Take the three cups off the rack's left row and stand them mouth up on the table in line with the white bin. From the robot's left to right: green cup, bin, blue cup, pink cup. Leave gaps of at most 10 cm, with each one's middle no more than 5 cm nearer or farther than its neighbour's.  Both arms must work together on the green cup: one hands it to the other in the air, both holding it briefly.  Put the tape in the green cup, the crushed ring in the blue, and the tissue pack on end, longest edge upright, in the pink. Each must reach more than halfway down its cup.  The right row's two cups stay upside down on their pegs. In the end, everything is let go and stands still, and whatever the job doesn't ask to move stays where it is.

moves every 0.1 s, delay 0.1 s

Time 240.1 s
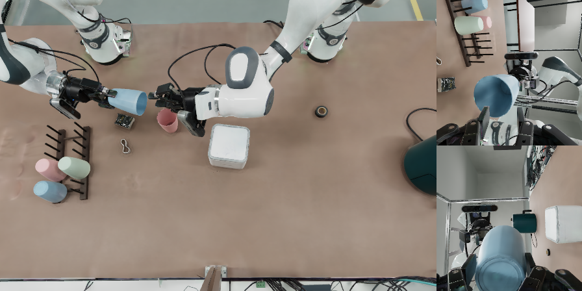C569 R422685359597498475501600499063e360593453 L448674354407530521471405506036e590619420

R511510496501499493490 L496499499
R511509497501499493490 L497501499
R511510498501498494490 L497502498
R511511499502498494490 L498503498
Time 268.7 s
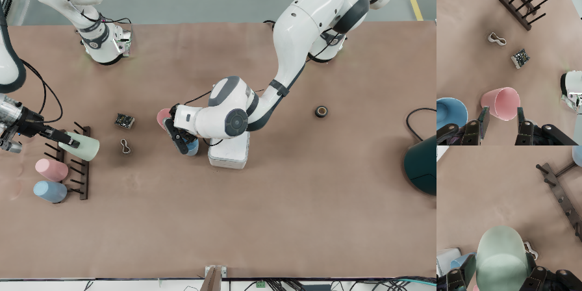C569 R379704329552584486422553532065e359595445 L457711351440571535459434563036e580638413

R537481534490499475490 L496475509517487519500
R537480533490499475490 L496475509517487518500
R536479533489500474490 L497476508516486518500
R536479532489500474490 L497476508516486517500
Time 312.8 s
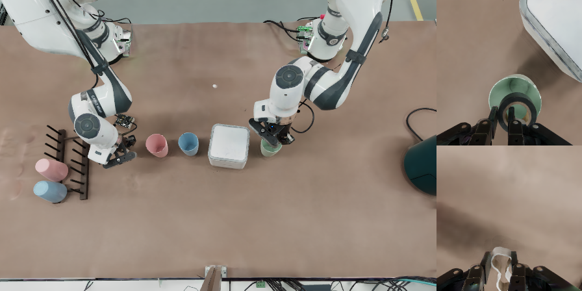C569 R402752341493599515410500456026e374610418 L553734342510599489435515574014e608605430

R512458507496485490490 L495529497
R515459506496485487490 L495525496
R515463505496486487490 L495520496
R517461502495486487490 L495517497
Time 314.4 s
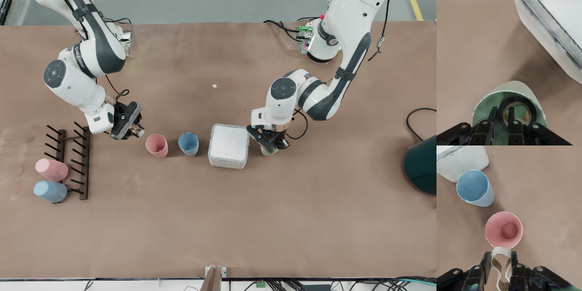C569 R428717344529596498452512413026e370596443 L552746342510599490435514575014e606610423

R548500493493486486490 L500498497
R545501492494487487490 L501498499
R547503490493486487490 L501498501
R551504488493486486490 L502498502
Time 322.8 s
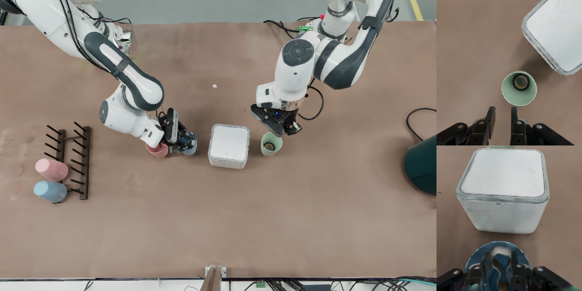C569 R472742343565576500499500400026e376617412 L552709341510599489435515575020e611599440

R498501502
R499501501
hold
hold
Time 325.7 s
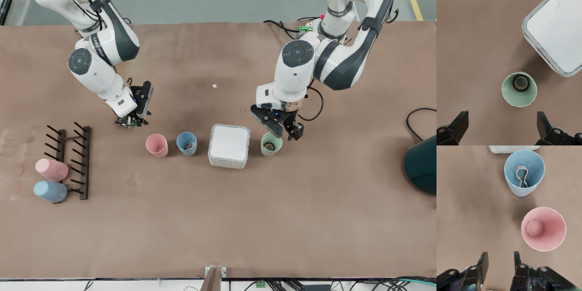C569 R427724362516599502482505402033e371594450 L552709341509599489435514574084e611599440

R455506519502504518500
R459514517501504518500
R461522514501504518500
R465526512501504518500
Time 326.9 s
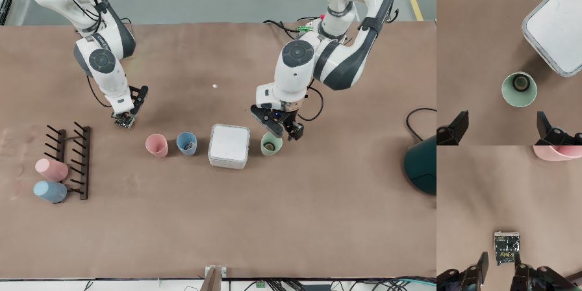C569 R404736374482598507471501404033e371594450 L552709341509599489435514574084e611599440

R495515494501500505500
R495515494500500505500
R496515494500500505500
R498513493500499504500
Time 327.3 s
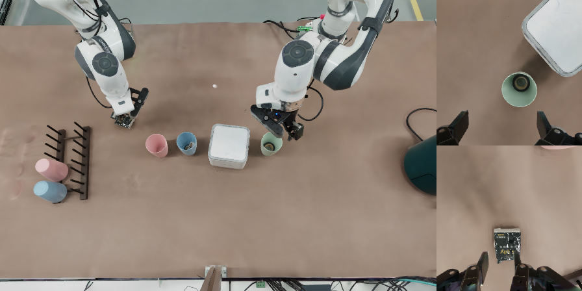C569 R402739375478597508469501405033e371595448 L552709341509599489435514574084e611599440

R500511493500499503500
R502509492500499503500
R502508492
R502507491
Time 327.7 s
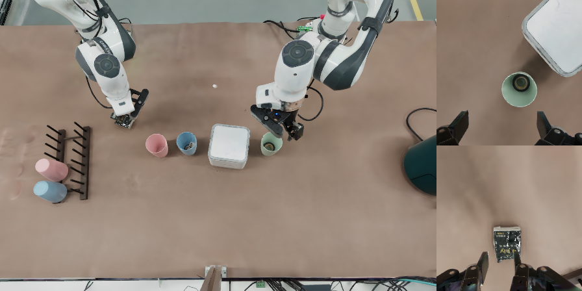C569 R401740375477597508469501405033e371595447 L552709341509599489435514574084e611599440

R503507491
R504507492
R505506493
R505504496
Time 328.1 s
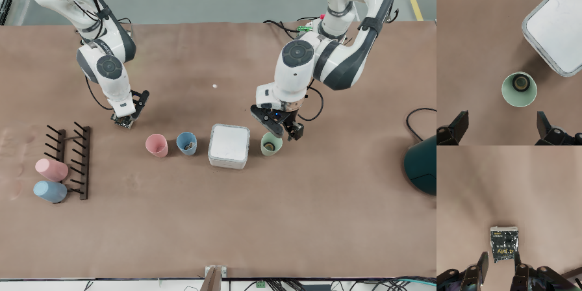C569 R401741374475597508469500405033e371596445 L552709341509599489435514574084e611599440

R503501498
hold
R500497501
R499497502
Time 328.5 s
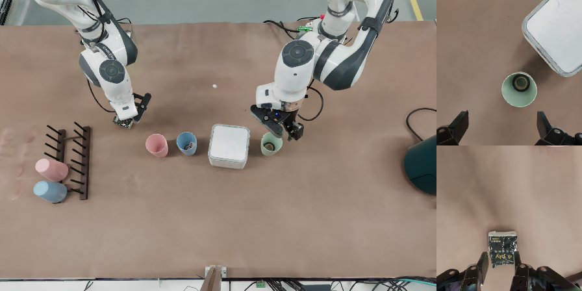C569 R402742373475597508470500405033e372597442 L552709341509599489435514574084e611599440

R498497502
R498497501
R497497501
R498497501
R498497501
R498497501
R498497501
R498497501
R498498501
R498499502
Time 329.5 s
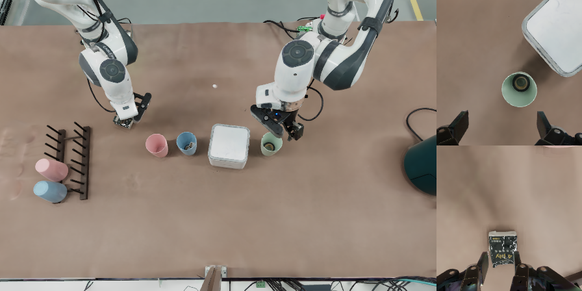C569 R402742373475597508470500405033e372596442 L552709341509599489435514574084e611599440

R498500502
R498501502
R499501502
hold
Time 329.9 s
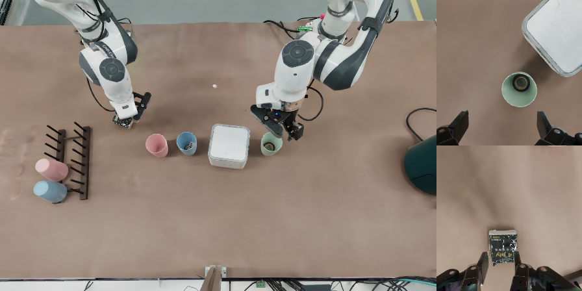C569 R402742373475596508470500405033e372596443 L552709341509599489435514574084e611599440

hold
R499515500500499499540
R497529500500499499540
R497539500500499499540
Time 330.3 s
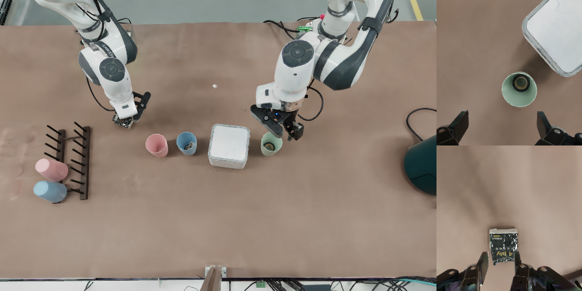C569 R401743374474596507471499404045e372597442 L552709341509599489435514574084e611599440

R500538499501500499532
R502540498501500498521
R504538496501500498509
R504535496
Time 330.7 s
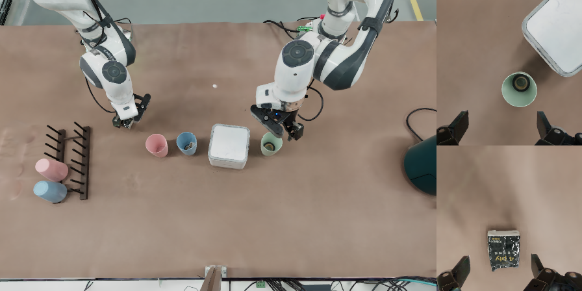C569 R399749375474596506471498404077e372598439 L552709341509599489435514574084e611599440

R504532497
R505529497
R505526496
R505524496
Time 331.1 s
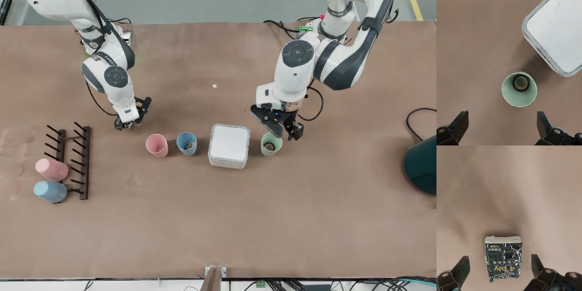C569 R398755375474596506471499404078e372600434 L552709341509599489435514574084e611599440

R505524495
R506524495
R506523496
R507520496
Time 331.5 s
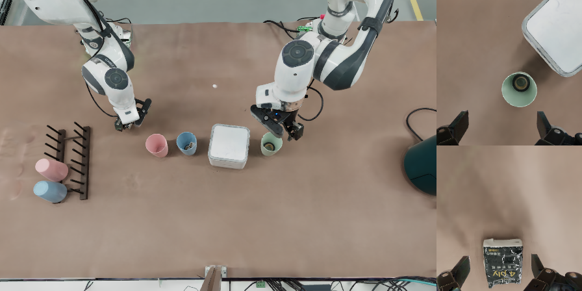C569 R398758375474596506471499404078e372601432 L552709341509599489435514575084e611599440

R507517495
R508515494
R508514494
R507513495
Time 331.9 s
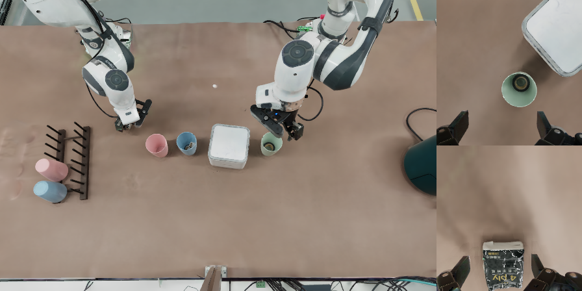C569 R398760375475597506471499404078e373602430 L552709341509599489435514575084e611599440

R505511497
R503507498
R501503499
hold
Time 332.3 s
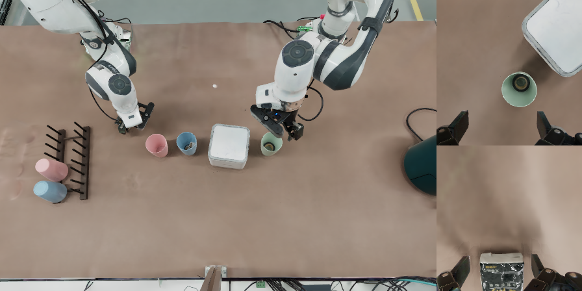C569 R400763374475597508471500404078e374604426 L552709341509599489435514575084e611599440

R499497500
R499496501
R499496501
R499496501
R499496501
R499496501
R499496501
R499496501
R499496501
R499497502
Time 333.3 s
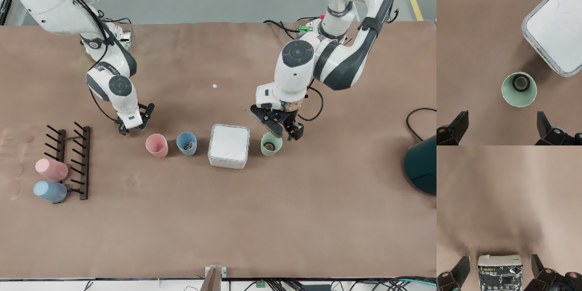C569 R400763374475597507471500404078e374605426 L552709341509599489435514575084e611599440

R498498503
R498499504
R498499504
R499500503
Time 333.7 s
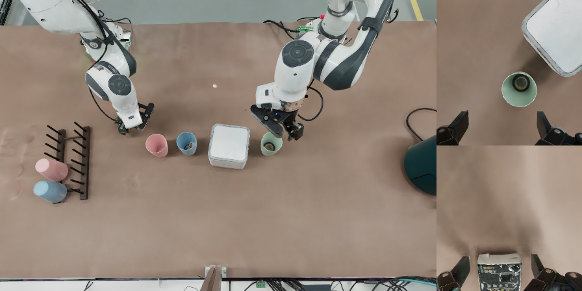C569 R400763374475597507471500404078e374604427 L552709341509599489435514575084e611599440

hold
hold
hold
hold
R500500500501499500460
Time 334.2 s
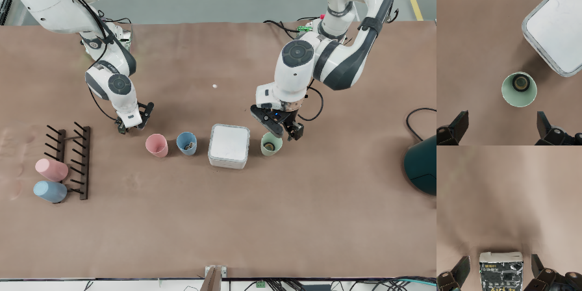C569 R399763374475597507471500404078e374604427 L552709341509599489435514575084e611599440

R500500500501499500460
R500500500501499500460
R500500500501499500460
R499500500501499500460
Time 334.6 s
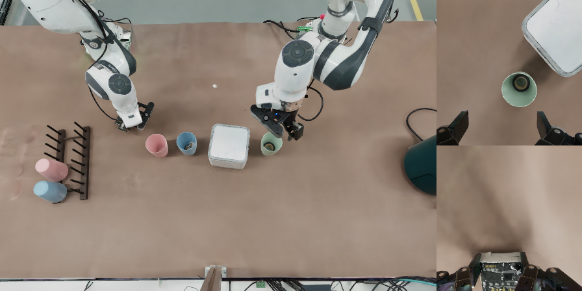C569 R400762374475597507471499404047e374604427 L552709341509599489435514575084e611599440

R499503502501499500460
R499502501501500500460
R499502501501500500460
R499502501501500500460
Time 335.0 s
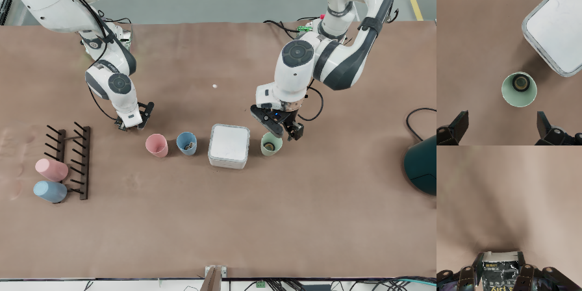C569 R400762374475597507471499404043e374604427 L552709341509599489435514575084e611599440

R499502501
R499502501
R499502501
R499502501
R500483500501502498490
R501463500501505496490
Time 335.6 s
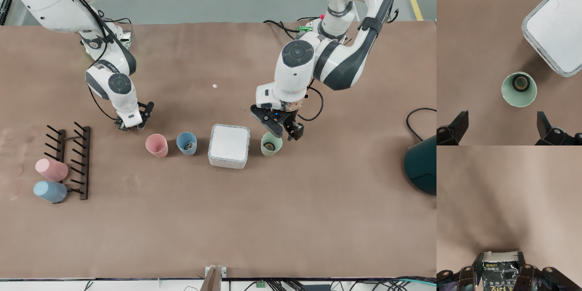C569 R399762374475597507472500404043e373603429 L552709341509599489435514575084e611599440

R503447497500503491490
R506434492497500486490
R506430491495496482490
R504431492494494479490
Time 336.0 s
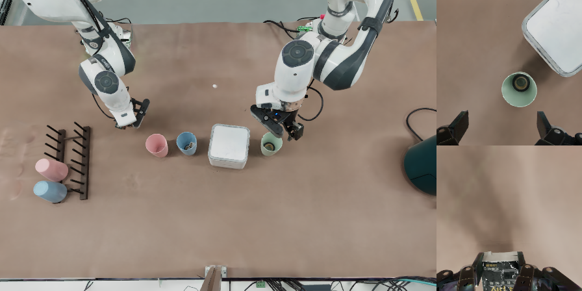C569 R402752373487598511470507405043e371599436 L552709341509599489435514575084e611599440

R504433494494493478490
R505436493494493478490
R507437492494493478490
R508438491494493477490
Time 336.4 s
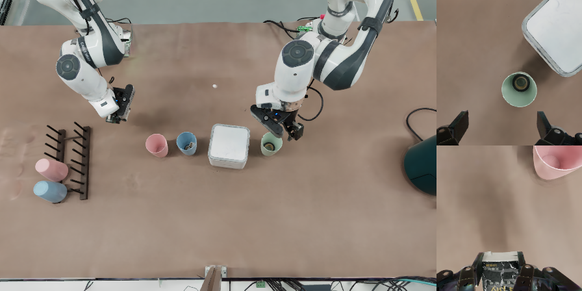C569 R405734371510599509479511403043e368593453 L552709341509599489435514575084e611599440

R508438490494493476490
R509437490495493476490
R515442485495493476490
R522447481495493475490
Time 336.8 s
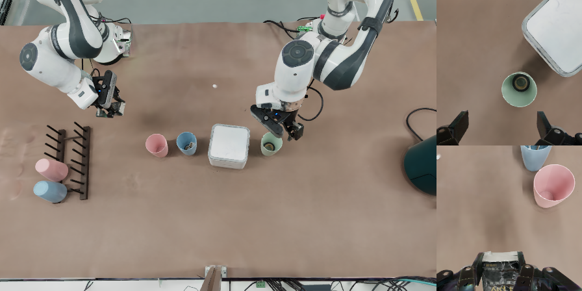C569 R406719370534594508489512401043e366592463 L552709341509599489435514575084e611599440

R532461472496493475490
R538473466496493475490
R531485470498495482490
R533495465499495483490
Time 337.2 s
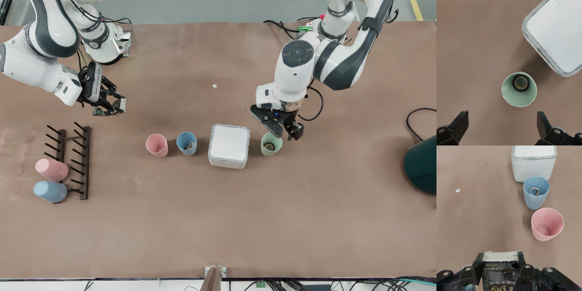C569 R414707366555583508500510400043e364591464 L552709341509599489435514575084e611599440

R536500461499494482490
R531500464499495484490
R532502460500495483490
R534502458500495481490
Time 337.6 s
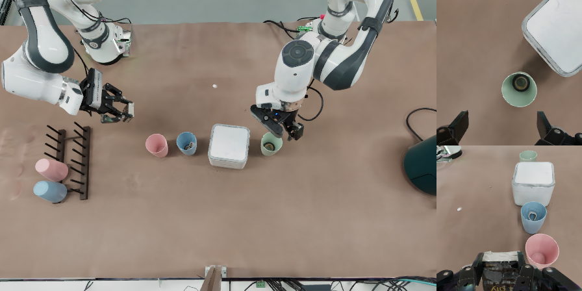C569 R422706360568573511507508401043e364593453 L552709341509599489435514575084e611599440

R528501463499496484490
R526508463499496484490
R523513466499496485490
R522514468499496485490
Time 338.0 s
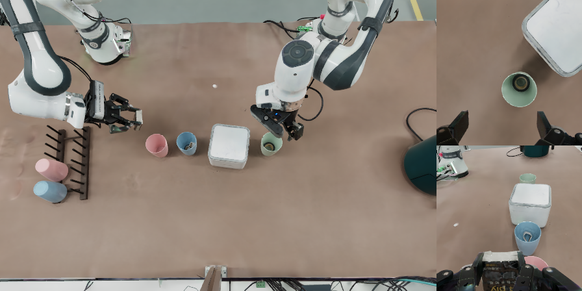C569 R432708353580559514514505401043e365597439 L552709341509599489435514575084e611599440

R518516470499497487490
R514515473500497489490
R511513476500498491490
R508510478500499492490
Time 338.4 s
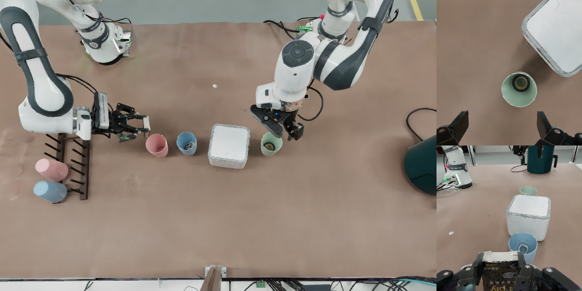C569 R436712349585550517519503402043e366601430 L552709341509599489435514575084e611599440

R507508480500499493490
R506507481500500494490
R506507482500500494490
R507507483500500494490
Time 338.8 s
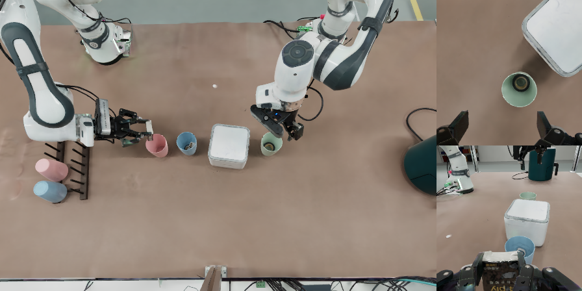C569 R438714347587545519521501402043e366605424 L552709341509599489435514575084e611599440

R506507484500500495490
R504505485500500497490
R503504487
R502502488
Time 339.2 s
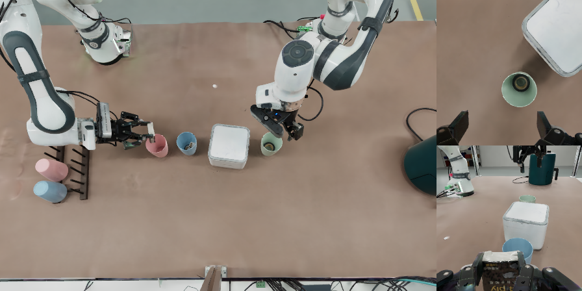C569 R439716345589542520522500402043e365607421 L552709341509599489435514575084e611599440

R502501489
R502501489
R501502491
R501502493
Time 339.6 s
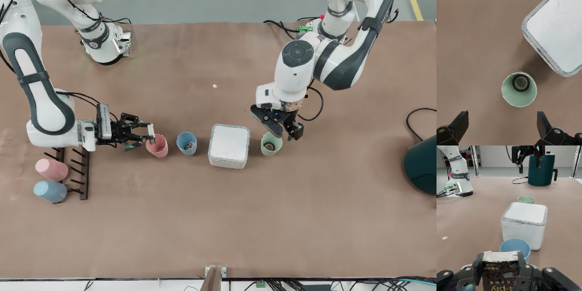C569 R439715344589541519522499402043e366608420 L552709341509599489435514575084e611599440

R501502496
hold
hold
R500498501
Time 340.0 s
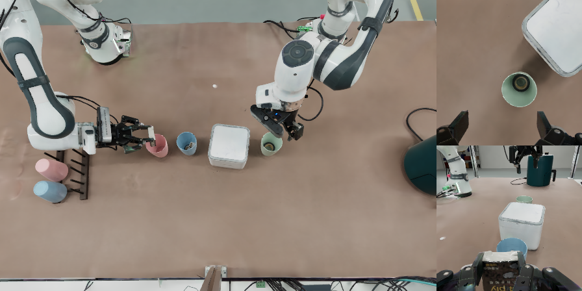C569 R440716342589540519521500402043e365609418 L552709341509599489435514575084e611599440

R500498501
R499498501
R499498502
R499498502
R499498502
R499498502
R499498502
R499499502
R499499502
R499499502
R499499502
R499499502
R499499502
R499499502
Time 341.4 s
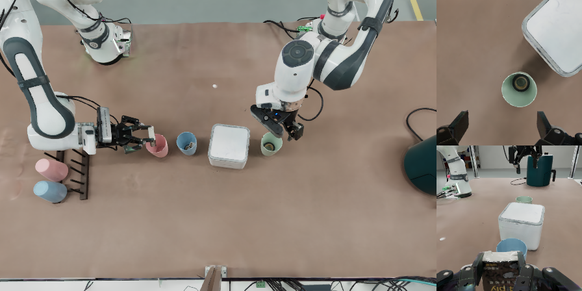C569 R440716342589540519521500402043e365609418 L552709341509599489435514575085e611599440

R499500502
R499501502
R499516502
R499530501
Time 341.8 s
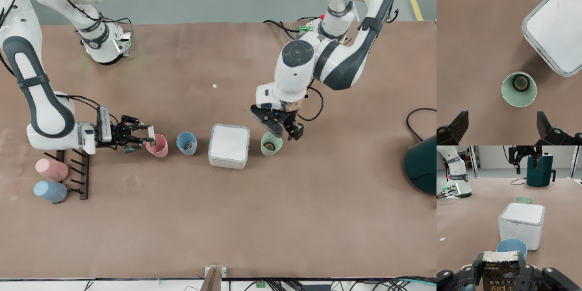C569 R440716342589540519521500402043e365609418 L552709341509599489435514575085e611599440

R500540500
R500538496
R501540494
R502537491
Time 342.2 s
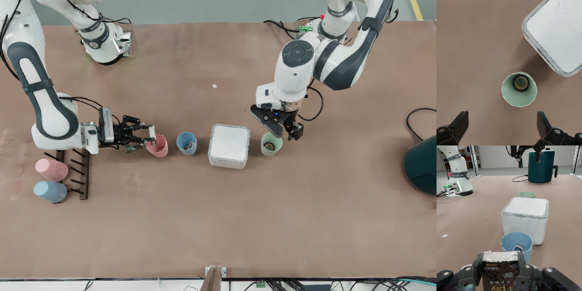C569 R439722345589541520521503402043e365610417 L552709341509599489435514575085e611599440

R503535489497500499490
R502538489496500500490
R502541489496500501490
R502544489496500501490
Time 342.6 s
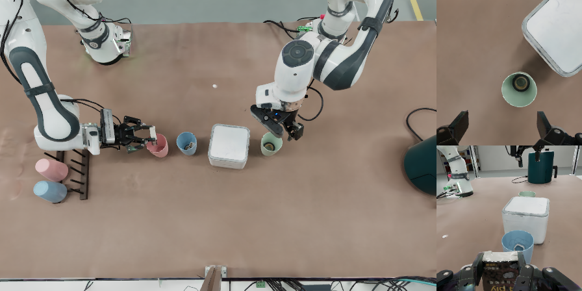C569 R439723345590539520521504402043e365611415 L552709341509599489435514575085e611599440

R502547489496499501490
R502550489495499502490
R502553489495499502490
R501555488495499503490
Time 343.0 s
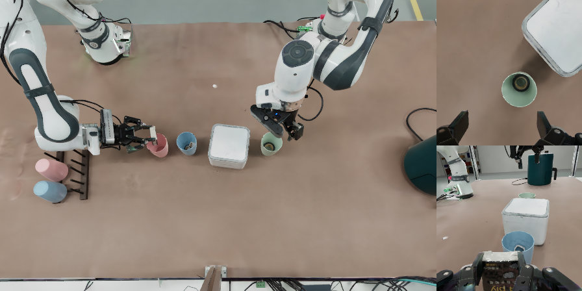C569 R439723345590537520520504402043e365612415 L552709341509599489435514575085e611599440

R501555488495499503490
R500555488495499504490
R500554487495500504490
R500554487494500504490
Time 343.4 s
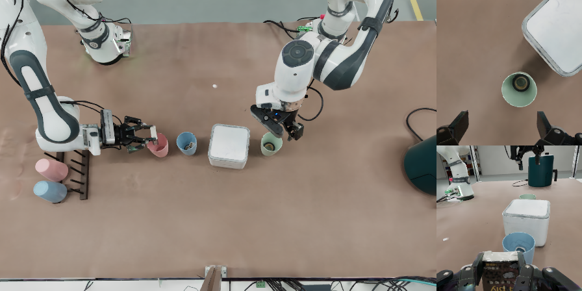C569 R440723346591536521521504402043e365612414 L552709341509599489435514575085e611599440

R500554487494500505490
R499554487494500505490
R499554487494500505490
R499554487494500505490
R499554487494500505515
R499554487494500505515
R499553487494500505515
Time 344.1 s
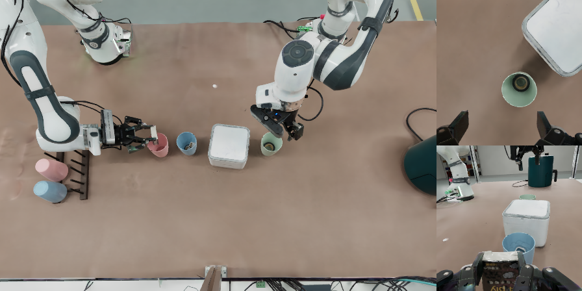C569 R440724346591536521521504402044e365613414 L552709341509599489435514575085e611599440

R499550488495499504511
R503521492497498502500
R505491492
R505467493
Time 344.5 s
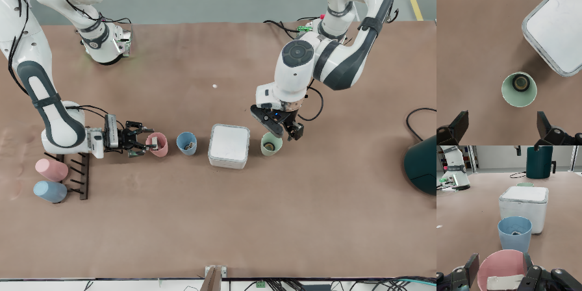C569 R438733344590540518520501402057e365616411 L552709341509599489435514575085e611599440

R504453496
R502460501
R501474505
R499489510502498501500
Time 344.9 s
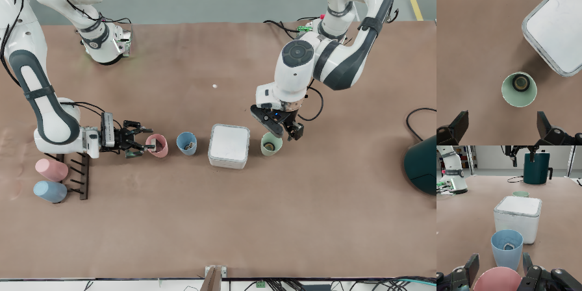C569 R440722340590540517519498402057e365612414 L552709341509599489435514575085e611599440

R499500512503498501500
R499504513503498501500
R499503511503498501500
R499501508502498501500
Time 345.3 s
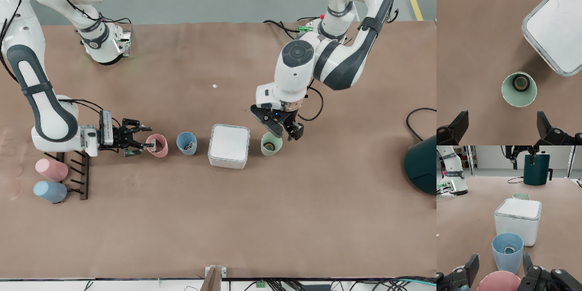C569 R440721341590540518520499402057e365611416 L552709341509599489435514575085e611599440

R499499504
R500498501
R500498500
R500498499
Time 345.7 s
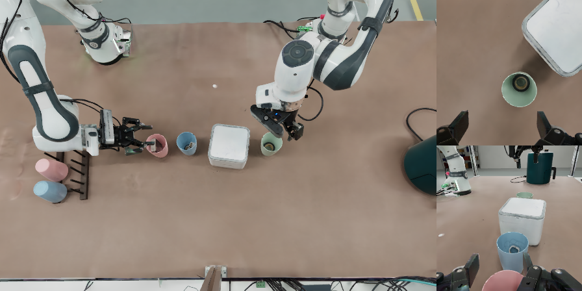C569 R440721343590540519521500402057e365611416 L552709341509599489435514575085e611599440

R500498499
hold
hold
hold
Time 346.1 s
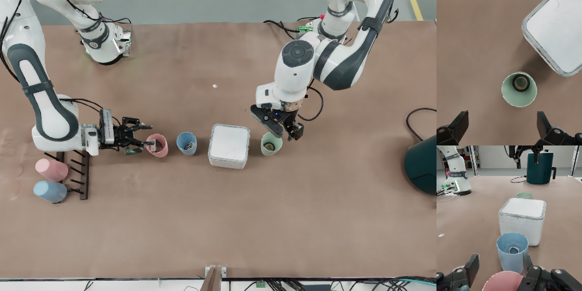C569 R440721343589541519521500402057e365611416 L552709341509599489435514575085e611599440

R500501500500500500527
R500501500500500500527
R500501500500500500527
R500501500500500500515
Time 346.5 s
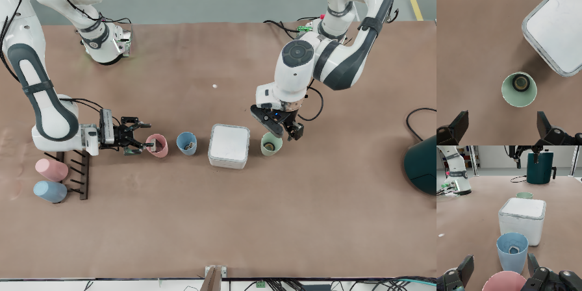C569 R440721343589541519521500402075e365611416 L552709341509599489435514575085e611599440

hold
hold
hold
hold
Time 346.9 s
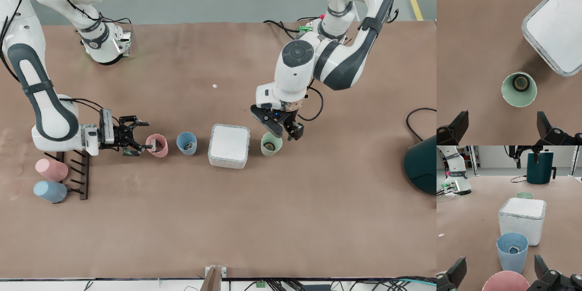C569 R440721343589541519521500402084e365611416 L552709341509599489435514575085e611599440

hold
hold
hold
hold
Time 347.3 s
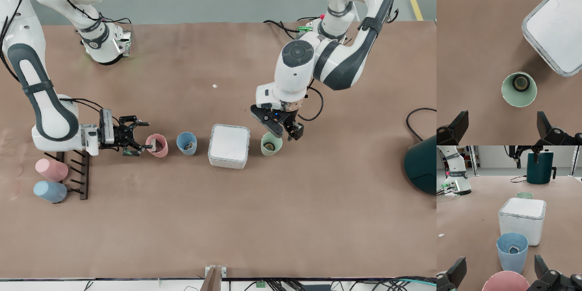C569 R440721343589541519521500402084e365611416 L552709341509599489435514575085e611599440

hold
hold
hold
hold
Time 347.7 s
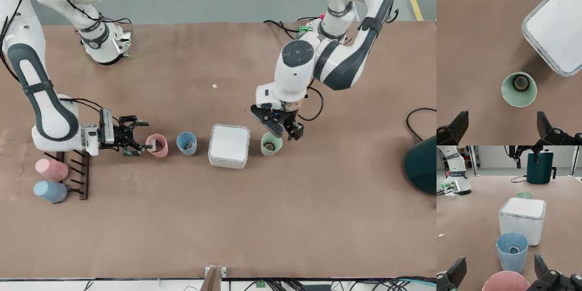C569 R440721343589541519521500402084e365611416 L552709341509599489435514575085e611599440

hold
hold
hold
